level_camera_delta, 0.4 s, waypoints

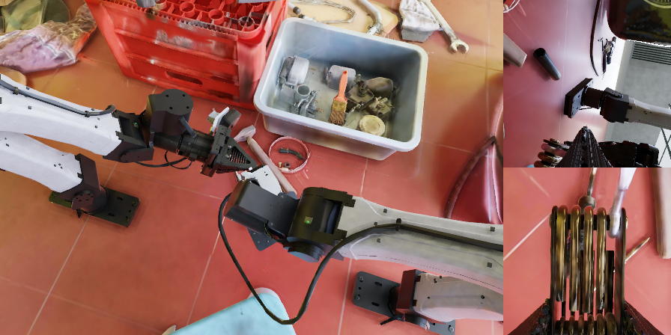R 30 617 175, -19 91 37, 87 -1 49, 40. L 2 588 271, 93 31 -21, 32 -95 1, 0. Camera 728, 1 91 41, 100 -1 0

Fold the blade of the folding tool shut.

R499499500500500500460 L496501502499500502500
